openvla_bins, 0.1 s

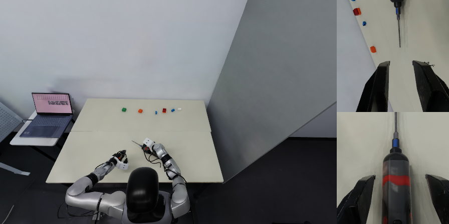R -161 271 1037, -63 18 76, 49 -66 57, 56. L -299 278 938, 33 -26 91, -36 86 37, 25. Camera 1004, 3 -65 -76

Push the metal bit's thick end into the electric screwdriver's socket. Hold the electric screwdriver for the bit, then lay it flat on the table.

135 124 119 129 128 128 178 128 128 128 128 128 128 78
